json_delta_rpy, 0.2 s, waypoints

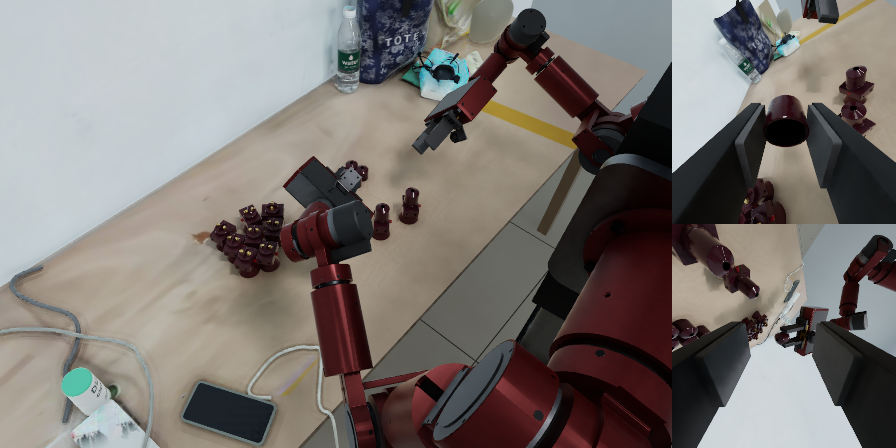R 409 -143 186, 10 94 -33, -57 32 76, 47. L 480 32 177, 31 -84 -44, -87 -6 -49, 29. Camera 77 584 895, 38 -50 -78, -79 -61 0

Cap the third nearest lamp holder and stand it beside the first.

{"right": {"position": {"x": 3.9, "y": 37.1, "z": 1.4}, "rotation": {"roll": 9.3, "pitch": 7.0, "yaw": -4.0}, "grip": 0.59}, "left": {"position": {"x": -34.5, "y": -16.9, "z": 9.6}, "rotation": {"roll": -14.0, "pitch": 5.9, "yaw": 0.8}, "grip": 0.22}}
